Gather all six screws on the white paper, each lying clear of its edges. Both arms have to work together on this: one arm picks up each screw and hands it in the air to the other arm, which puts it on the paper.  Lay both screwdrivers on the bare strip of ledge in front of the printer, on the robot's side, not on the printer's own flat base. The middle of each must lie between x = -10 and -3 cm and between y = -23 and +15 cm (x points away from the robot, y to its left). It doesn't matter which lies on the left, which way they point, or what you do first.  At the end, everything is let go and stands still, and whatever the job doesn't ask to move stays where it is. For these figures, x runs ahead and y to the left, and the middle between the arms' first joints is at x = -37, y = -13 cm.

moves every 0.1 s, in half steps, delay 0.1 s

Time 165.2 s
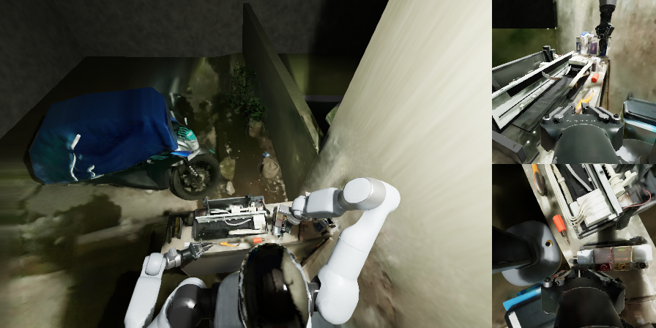C552 R554785347483599497529508595005e598631321 L462789332581541543547500412014e403736213

R428504498501474511500 L575480515499520504500
R427508494504478509500e495526524 L572482516499520502500
R426510490504478509500e499530525 L570482516499518502500
R425510485504480509500 L570484516499518504500
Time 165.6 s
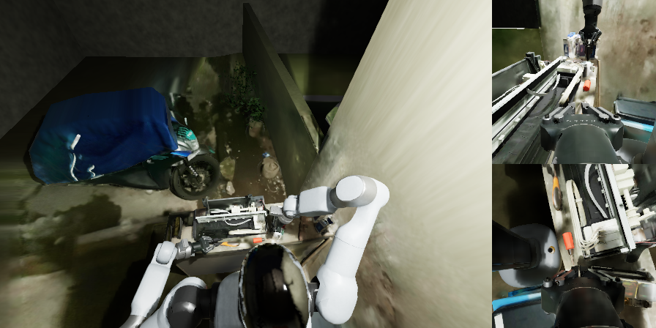C552 R540786347477597496510507599005e594634326 L476786335585543532535500406014e398739223

R427510488504480509500 L570482516501520504500
R427510488504478509500 L570482516501518504500
R430512489504480507500e494538527 L567496513499514502500
R436510490504482507500e505542526 L561506511499510502500
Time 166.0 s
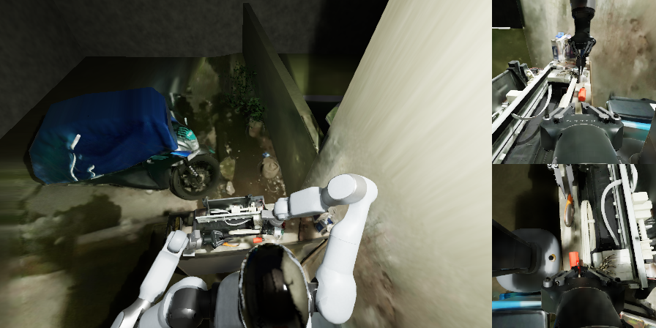C552 R525788344472596495495504600005e591639331 L490782338587545521524500403014e396744236

R452506493502488507500 L542510507
R464504496501492504500 L531512507
R468506495501492504500e506526514 L527516506
R470506496501492504500e515530514 L527516506
